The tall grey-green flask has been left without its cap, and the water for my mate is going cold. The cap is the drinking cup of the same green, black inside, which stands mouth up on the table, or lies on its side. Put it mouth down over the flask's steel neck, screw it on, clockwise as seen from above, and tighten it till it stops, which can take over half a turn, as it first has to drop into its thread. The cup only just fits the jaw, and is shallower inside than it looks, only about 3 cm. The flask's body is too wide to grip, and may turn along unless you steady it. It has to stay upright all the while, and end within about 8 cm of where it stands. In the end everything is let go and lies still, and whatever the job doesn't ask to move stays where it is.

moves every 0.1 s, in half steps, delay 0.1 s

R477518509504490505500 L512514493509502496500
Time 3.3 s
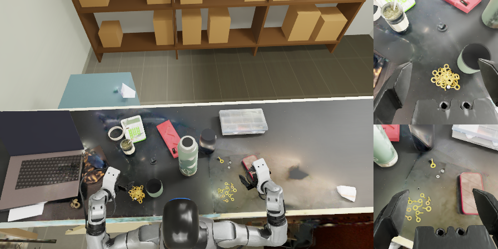C554 R568726351469560574592499539084e583720287 L433731346532562572592497461084e420723279

R453534517510480510500 L523528488518504491500
R438544521511474512500 L534532485524508492500
R431544521513472510500 L539528486528510494500
R429544522513472510500 L538530484529508496500
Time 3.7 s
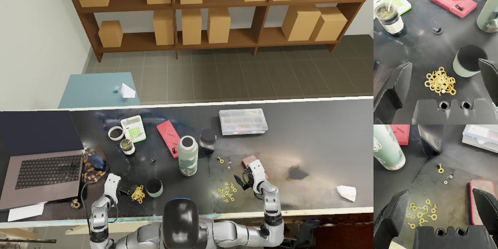C554 R560733355456553573587504549084e581728287 L436737343538550578592493460084e423735273

R432542523514472509500 L537530485529508496500
R432542523514472509500 L539530486528510497500
R431544524516470511500 L539532486528510497500e558546450
R431542521516472511500 L541532485528510497500
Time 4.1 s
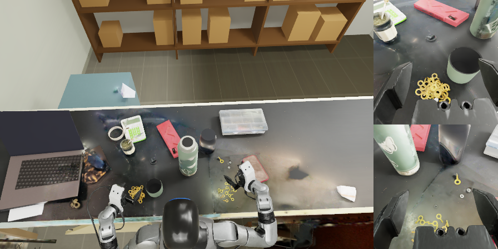C554 R549741359442543569578505562084e578736289 L441743340541534585591494458084e433746265

R434544522514472509500 L542532486529510496500
R431542521516470511500 L545532487529512496500
R434542519514472512500 L544534485526512495500
R434544519514472512500 L539540489522510496500
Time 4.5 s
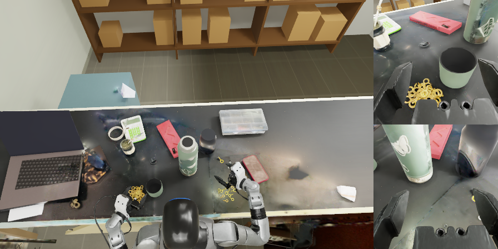C554 R538749363429532563567506574084e574743292 L447750338545517588589497455084e445753259

R434542519514472509500 L537544490519510496500
R436540518514472509500 L534544492518510497500
R454526509509480506500 L528530494513508498500
R462520506509484506500 L522526499509506498500
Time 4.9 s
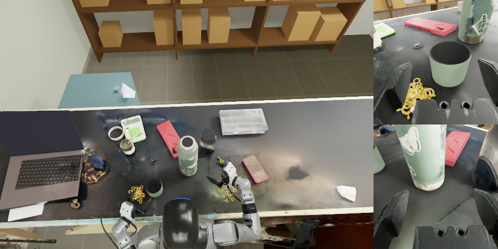C554 R529757367420524554557505582084e568749297 L450758336547508588588499453084e454757259

R465514506509484506500 L519526499506506498500
R462512509510484507500 L516528501504506499500
R468508507509486506500 L516522501504506499500
R472506503506488505500 L516516501504504499500
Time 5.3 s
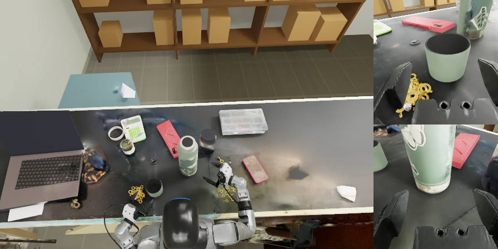C554 R525761368415519550551503586084e565751300 L451763337548506588588500452084e456759260

R475502503506488505500 L516512501
R477498502506490505500 L516510501
R477498502508490504500 L516508501504504499500
R477498502508490504500 L514508499504504499500
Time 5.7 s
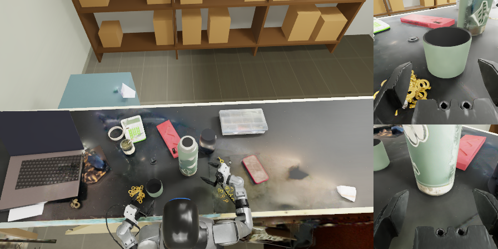C554 R523763369413517547548503588084e562752302 L452766337548505588588500452084e458760261

R477496502507490502500 L513506500504504499500
R481492501505492504500 L513500500504504499500
R486488501504494502500 L513496500503504498500
R487486500504496502500 L513494500503504498500
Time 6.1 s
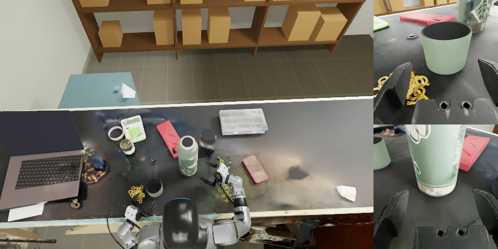C554 R521765369412516545546502589084e561752304 L452768337548505588588500452084e458760261

R487486500504496502500 L511492502
R487486500504496502500 L511492502
R489486498504496502500 L511492502
R490488497504496502500 L510492500
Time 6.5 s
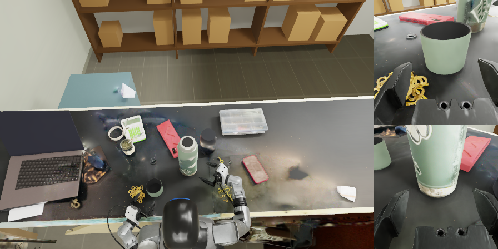C554 R520764369412516544545502589084e561752304 L453768337549505587587500451084e458760261

R494490499 L506492501
R496494501 L503494500
R498496501
hold
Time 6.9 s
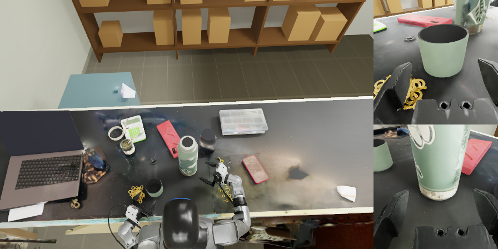C554 R519763369411515543544501590084e561752304 L454767337549504587587500451084e458760261

hold
hold
hold
L511506522
L521512539
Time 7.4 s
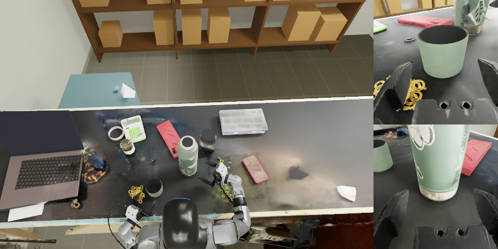C554 R519763369411514544544501590084e561752304 L454767337550503587587500450084e458761262

L524518547
L520522537
L518516531
L515514527
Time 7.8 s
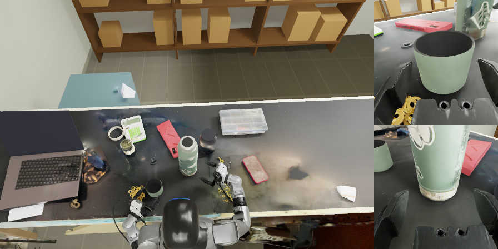C554 R520763369411514544544501590084e561752304 L458768344550502587587501450084e459763266

L509510516
L508510514
L508508514
L510508517
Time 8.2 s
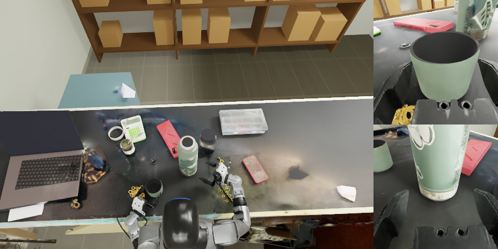C554 R519763369411514544544501590084e561752304 L460768348550502587587500450084e459764269

L509508516
L509508516
L508508514
L504508509
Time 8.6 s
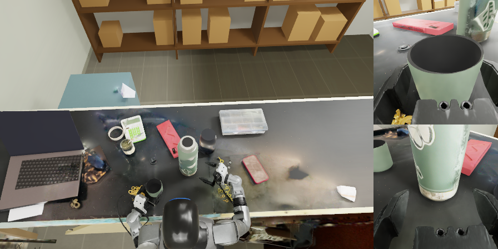C554 R519763369411514544544501590084e561752304 L461768350550502587587500450084e459764270

L502508506
L502508503
L502506503
L502506503498500501460
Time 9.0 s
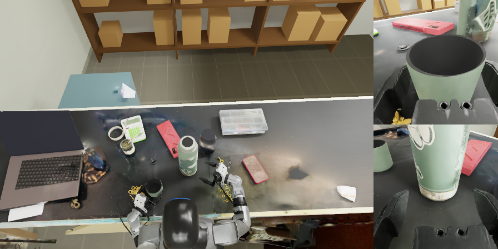C554 R519763369411514544544501590084e561752304 L461769350550503587587500450084e459764271

L501506502498500501460
L501504502498500501460
L500504500498500501460
L500504500498500501460
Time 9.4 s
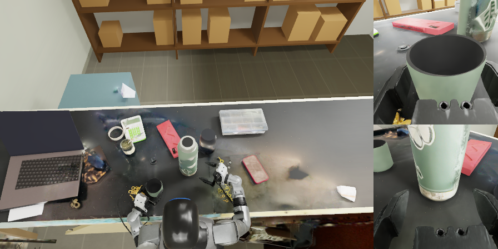C554 R519763369411514544544501590084e561752304 L461769351550503587587500450082e460764271

L500504500
L500504500
L500504500
L499504498
L499504498
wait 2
R480502510 L500480500501500504490
R461506519 L498456501503500508490
R453512520499498498500 L498428504511500519490
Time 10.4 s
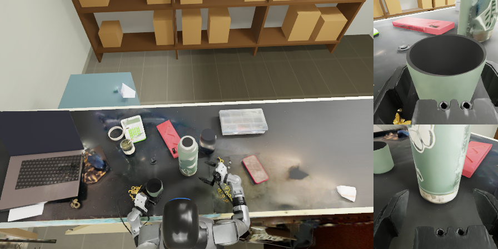C554 R517762370411513543544501590084e560752305 L461769351549505587587501451082e459764271

R457518519 L497404510522500526490
R466516515 L497412510523498525490
R476514511 L501412512523498528490
R480510507 L503408515524500529490
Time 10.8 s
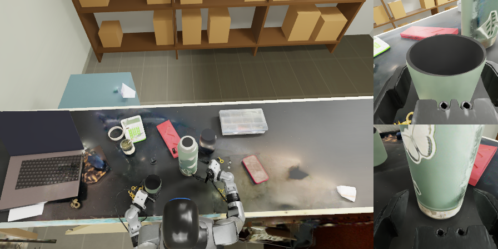C554 R510763374410513543543502590084e555753309 L460758352547507588587515452082e456764271

R482508506 L503412515523500528490
R484506505 L505414514520500527490
R485506506 L506410515521498529490
R486506505 L508416514520500527490
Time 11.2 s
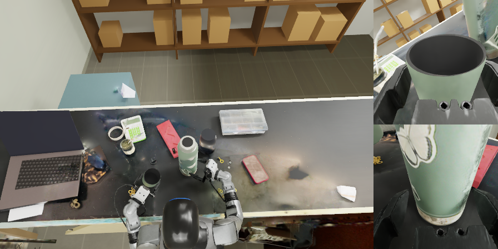C554 R507764375411513543543502590084e554753311 L461743356545506589582537456082e449763277

R491506502 L508418514520498527490
R494504499 L506416515520498530490
R497504500 L507428512517498527490e447470549
R497504500 L510430513517498530490e445460550
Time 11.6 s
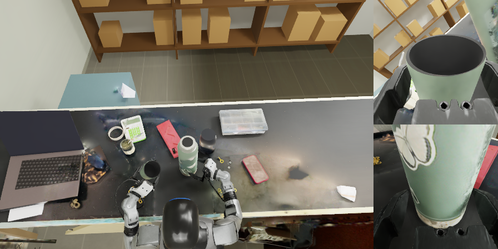C554 R506764375411513543543502590084e553753311 L461730359542505591574556463082e440759286

R496504498 L515426517519500533490
R496502498 L516440511515502524490
R497502500500498497491 L513450510513498525490
R497500500500498500491 L514444512517498533490
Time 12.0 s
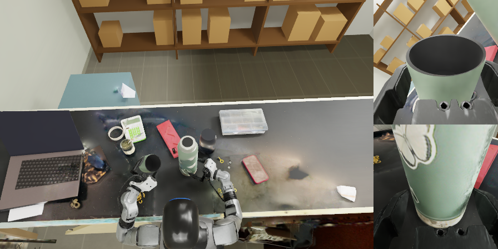C554 R506765376411514543544501590083e553753311 L463721362541506591564569467082e432751295

R497500500500498500493 L515432514523496541490
R497500500500498500493 L515438514521494542490
R499500498500498500493 L515442514520494540490
L515444514521494542490
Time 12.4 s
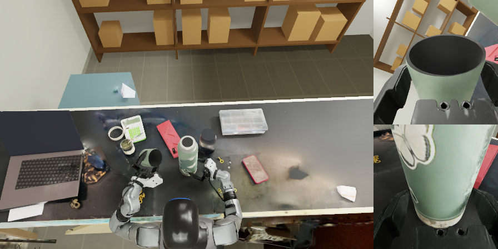C554 R506765376411514543543501590082e553753312 L466711365537505593544587478082e427740302

L515446514518492541490
R499500498500500500504 L513444515518490541490e484412519
R499500498500500500490 L513446515518490541490e491412514
L512452516513492540490
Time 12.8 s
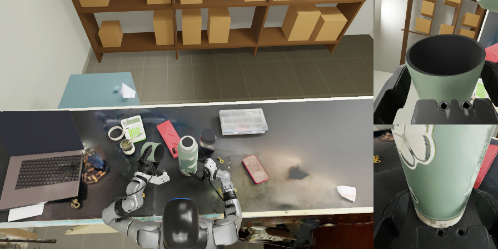C554 R506765376411514543543501590082e553753312 L470701367532502595519598491082e424725307

R499500498500500500504 L515458517511492542490
L512456516514490542490
R499500498500500500490 L515464517514488542490
L515468517512488543490
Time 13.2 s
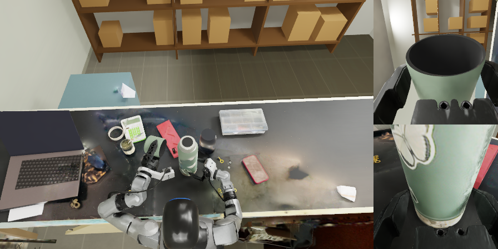C554 R506765376411514543543501590082e553753312 L474695369528504596493600498082e426713311

R499500498500500500504 L517472517513488545490
L520476517513488545490
L523480515515486544490
R500500500500498500490 L525482514515486544490
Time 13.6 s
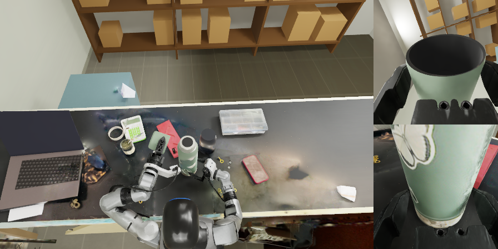C554 R506765376411514543544501590082e553753311 L478692371523504597469595503082e429706314

L525482514514486542490
R500500500500498500504 L525482514512486543490
R500500500 L526480511512486543490
L526478511513484545490
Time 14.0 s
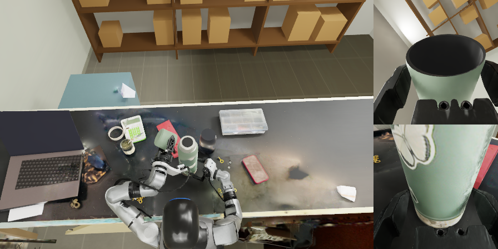C554 R506765376411514543543501590082e553753312 L484693374515505599441581505082e436700320

R500500500500500500490 L526478511512484543490
R499500498500500500504 L526476511512484543490
L524478512511484542490
R500500500500500500490 L526478511510484544490
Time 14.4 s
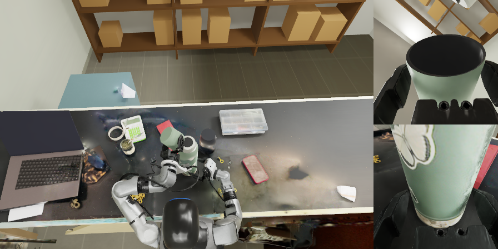C554 R506765376411514543543501590082e553753312 L489693376508504600423564504082e443695322

L526480511509484543490
R500500500500500500504 L526482511509484543490
L524488512508484541490
L523490511506484542490
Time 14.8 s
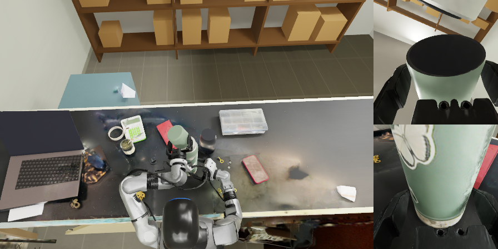C554 R506765376411514543543501590082e553753312 L496694378499502600407536499082e452690324

L512484506506488525490e536466488
L509484506505488521490e535466484
L506492505503488518490
L510496507501488519490
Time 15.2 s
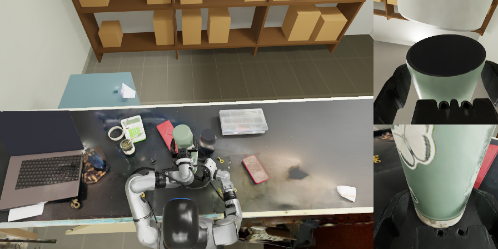C554 R506765376411514543543501590082e553753312 L499695379495500600402520495082e458687324

L504488505503490515490
L504486502503490515490
L504486502503490518490e530476483
L507488502501490519490e535474479
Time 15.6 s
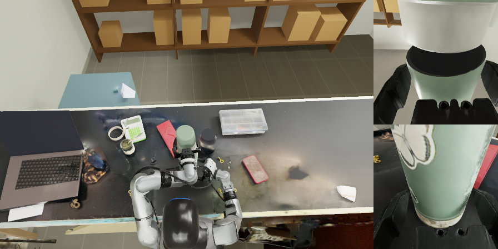C554 R506765376411514543543501590082e553753312 L501698380491500600401505491082e463686324

L501490504503488518490
L496490505502490509490
L496482501504494502490
L494476499505496496490
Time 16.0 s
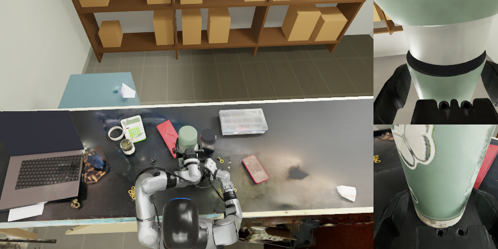C554 R506765376411514543543501590082e553753312 L502699381488500599401496488082e467684322

R500500500500500500490 L498474497505496496490
R500500500500500500504 L498474497505496496490
L498476497505496496490
L499482498
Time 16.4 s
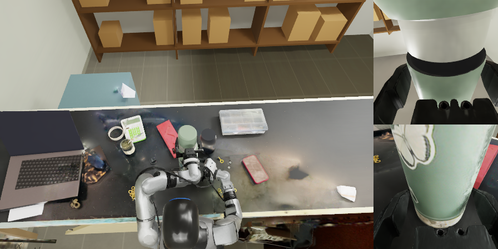C554 R506765376411514543543501590082e553753312 L501698381487499599401496487082e467684322

L500488497
L499492498
L500496500
hold
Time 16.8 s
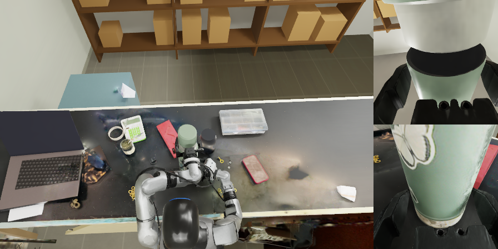C554 R506765376411514543543501590082e553753312 L501696380486498599401497486082e468683321

hold
hold
R500500500500500500490
R500500500500500500505 L503512498
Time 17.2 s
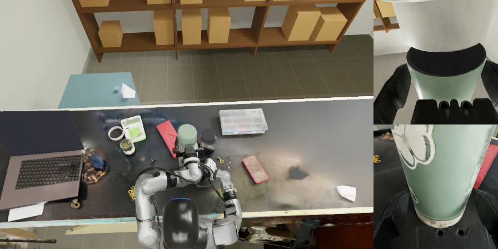C554 R506765376411514543543501590082e553753312 L501696380486498599401497485082e468683322

L506522495
L506528495
L503528498
L500528500e516496495
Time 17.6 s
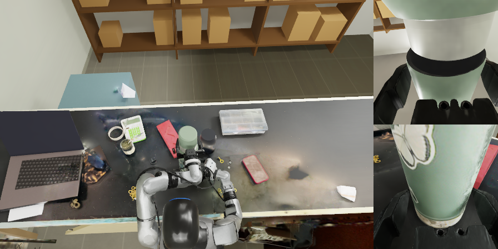C554 R506765376411514543543501590082e553753312 L502700380485498599401498485082e469684322

L502528499e521494492
L497532500
L492540503
L498542501495502504490
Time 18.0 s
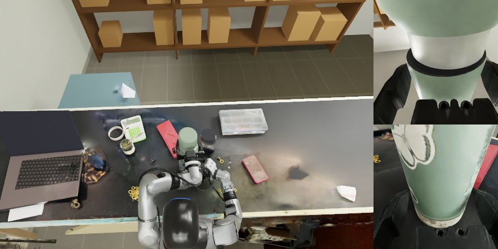C554 R506765376411514543543501590082e553753312 L502702380485496599401499485082e472683321

L503534500e520500497
L504520499e524496492
L500524500
L500526500
